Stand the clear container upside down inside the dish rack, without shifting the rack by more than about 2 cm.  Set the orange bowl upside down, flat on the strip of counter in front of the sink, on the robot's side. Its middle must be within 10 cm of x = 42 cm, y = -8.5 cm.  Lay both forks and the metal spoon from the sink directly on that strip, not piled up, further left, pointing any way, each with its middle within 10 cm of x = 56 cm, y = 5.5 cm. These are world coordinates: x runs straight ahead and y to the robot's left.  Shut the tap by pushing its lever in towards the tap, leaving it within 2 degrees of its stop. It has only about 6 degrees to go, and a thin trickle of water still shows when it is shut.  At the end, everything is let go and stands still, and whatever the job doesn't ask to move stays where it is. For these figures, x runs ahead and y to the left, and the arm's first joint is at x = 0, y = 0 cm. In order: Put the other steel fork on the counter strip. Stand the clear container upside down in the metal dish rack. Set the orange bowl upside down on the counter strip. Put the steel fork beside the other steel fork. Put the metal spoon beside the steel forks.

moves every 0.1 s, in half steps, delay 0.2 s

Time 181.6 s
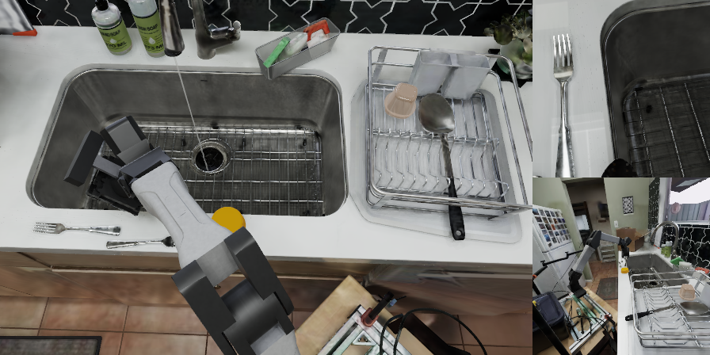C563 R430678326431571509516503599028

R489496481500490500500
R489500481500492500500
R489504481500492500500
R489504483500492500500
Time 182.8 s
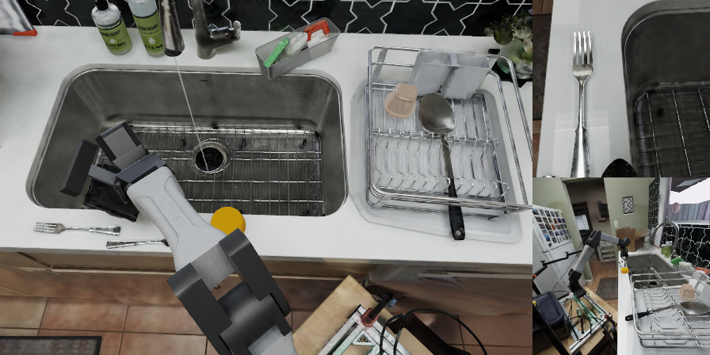C563 R428679322430572505509502600028

R500496500
R502496502
R502496502
R500494502
R500494502
R500496502
R500494502
R500494502
R500494502
R500494502
R500496502
R500496502
R500496502
R500496502
R500496502
R500496502
R500496502
R500500502
R500504502
R500512500
R500520500
R502522498
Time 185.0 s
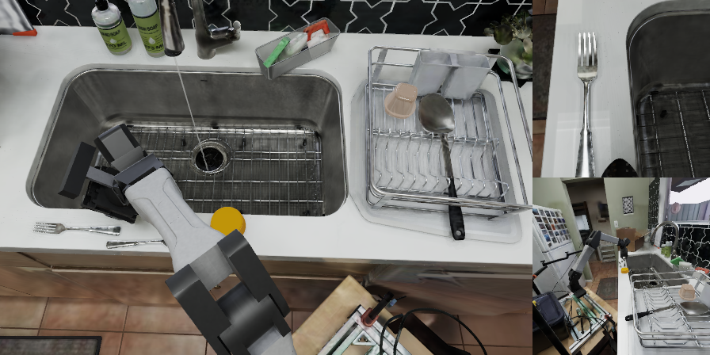C563 R428679322430572504508502600028

R506526494
R504528496
R506532494
R504534494
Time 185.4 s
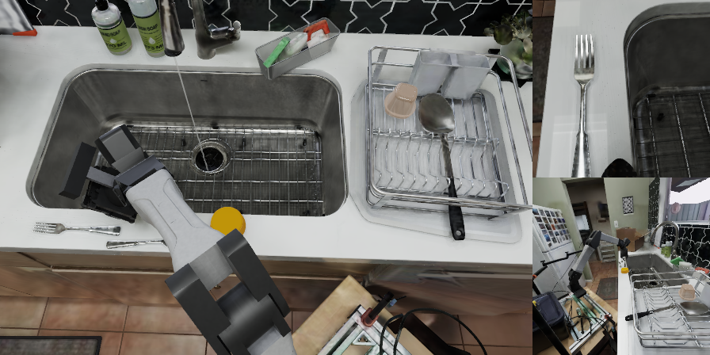C563 R427680322429571505508501600028

R506538494
R504534494
R506530494494500496500
R504528494496500496500
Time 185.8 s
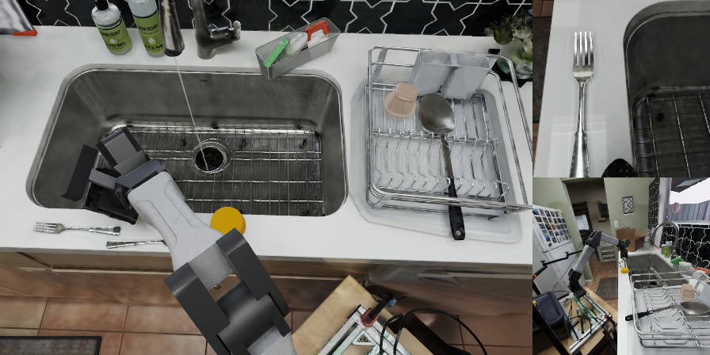C563 R427681322429570506508500600028

R504528494496500496500
R504528494496500496500
R504530494496500496500
R504528494496500496500
R504526494
R504522496
R502520498
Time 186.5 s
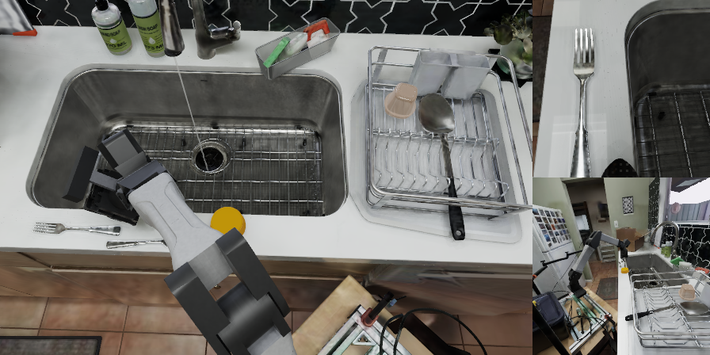C563 R427682322429570505508500600028

R502520498
R502518498
R502516498
R502512498
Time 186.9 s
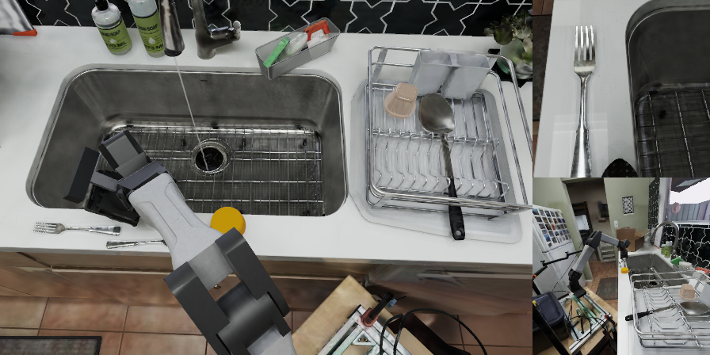C563 R428683322429571505508501600028

R502510498
R500506498
R500504500
hold
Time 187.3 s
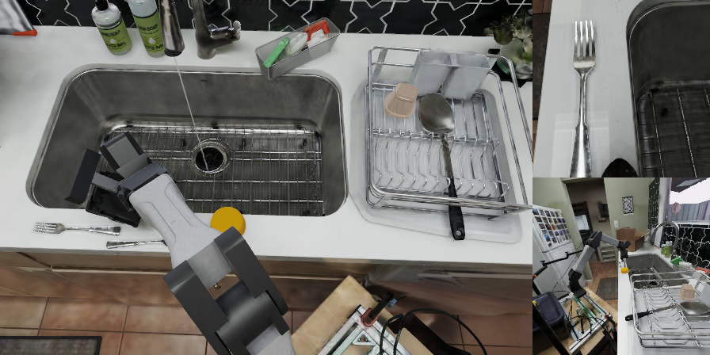C563 R428684322430571504508502600028

hold
hold
hold
R500498500500500500515
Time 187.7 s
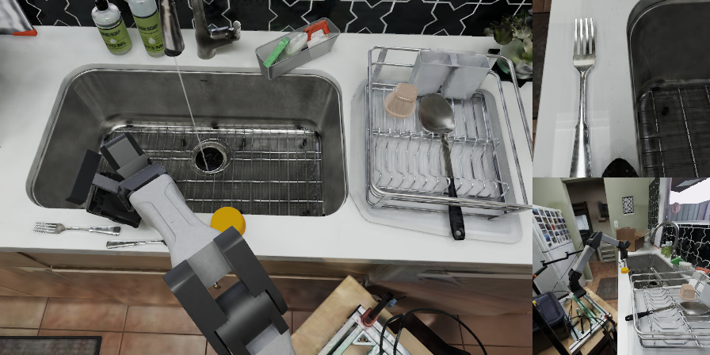C563 R428685321430571504508502600028

R500498500500500500515
R500498500500500500510
hold
hold
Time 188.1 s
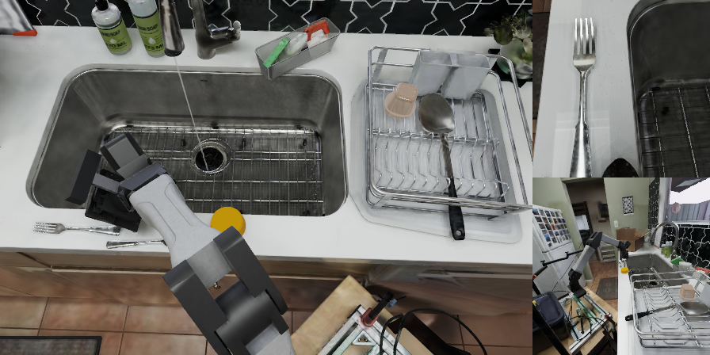C563 R428685321430571504508502600045

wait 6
R500494500
R500488500
R498480502500500502508
R496470504502500502508
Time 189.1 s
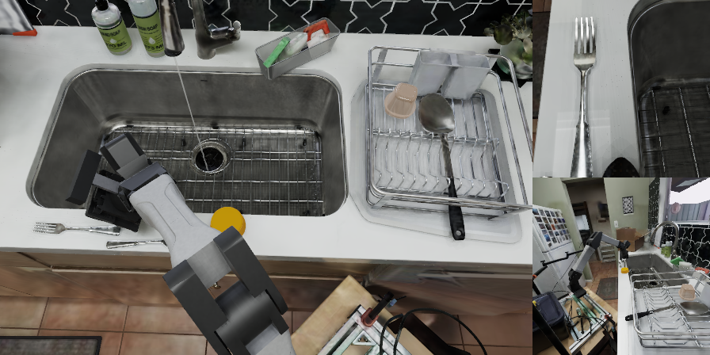C563 R428685321431572504508503600043

R494458506504500504508
R491444511506500506500
R495414512506500506500
R499384514508502506500
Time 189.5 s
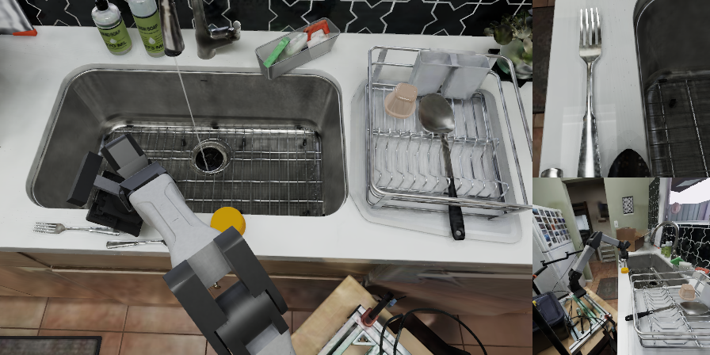C563 R429686320432574502508505600052

R521380513510504503500
R543382510514508499500
R558384507514510495500
R573388510516512493500
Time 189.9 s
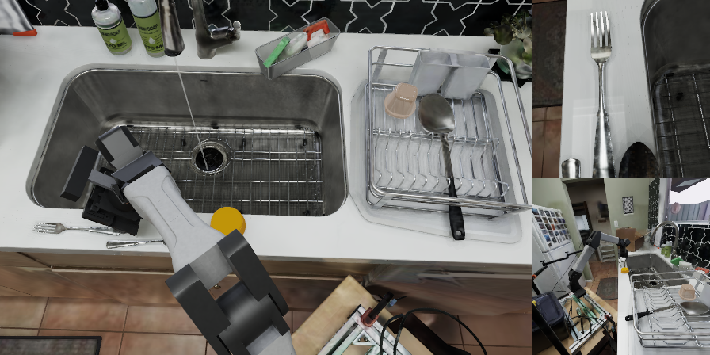C563 R431681318435576498508510599052

R585402509514514491500
R590416505513516487500
R592426499511514485500
R592430495509514483500
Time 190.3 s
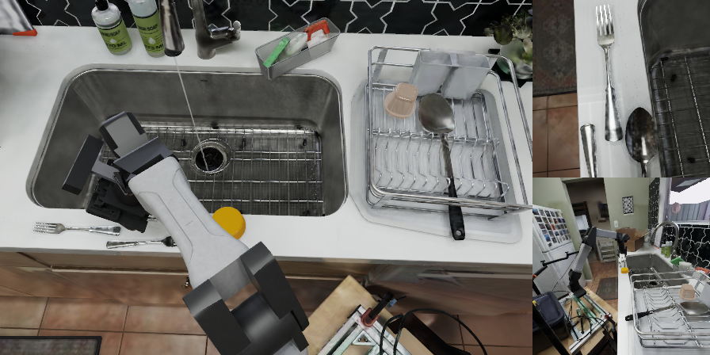C563 R442668315441580501513509599052

R590428495511514485500
R592428497511514485500
R592426495511514483500
R590430495511512483500
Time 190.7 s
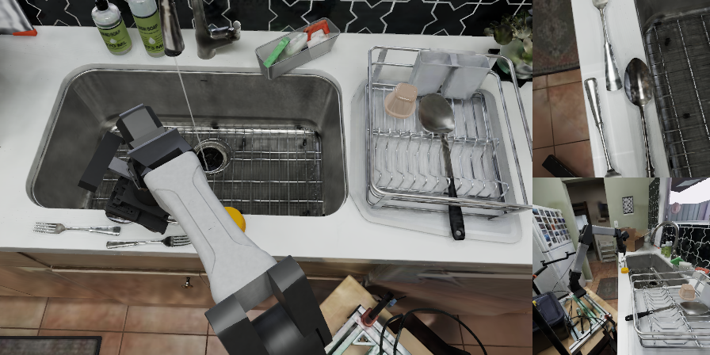C563 R455662312450586502520510597052

R564442502514508491500
R556442505516508493500
R556446499512508491500
R558446495510508491500
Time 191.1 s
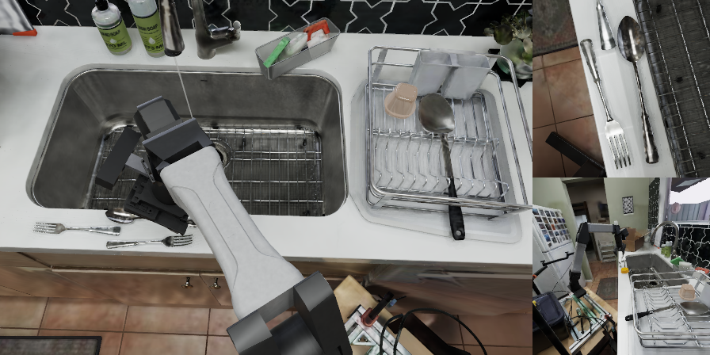C563 R466657310457590503526509596052

R550448501512508493500
R542448504514506497500
R538448504514506497500
R534450504514506497500
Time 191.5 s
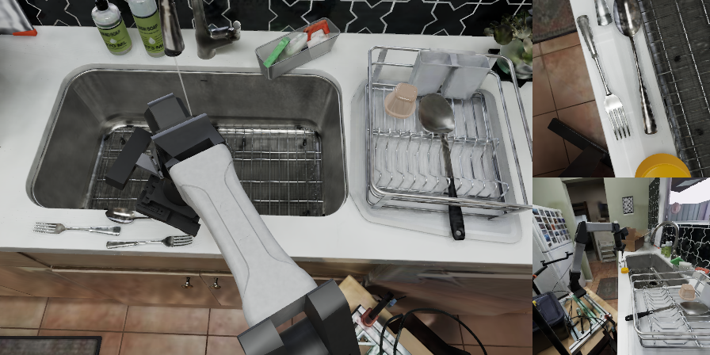C563 R472655308463593502529509595052

R532452504514504499500
R526452506514504499500
R528452504514504499500
R528450504514504499500
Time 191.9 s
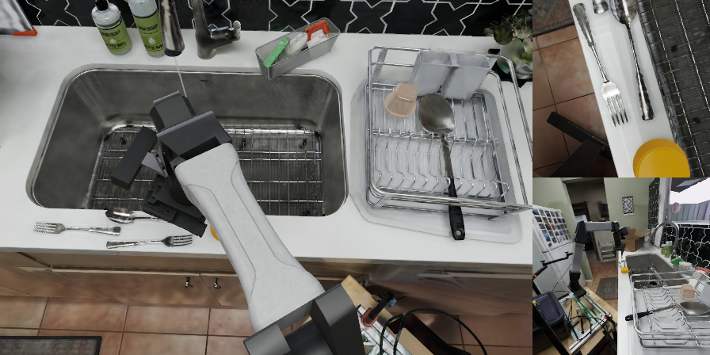C563 R475653307466594503530508595052

R526450506516504501500
R520450507516504503500
R516454507516504503500
R514458507514502503500
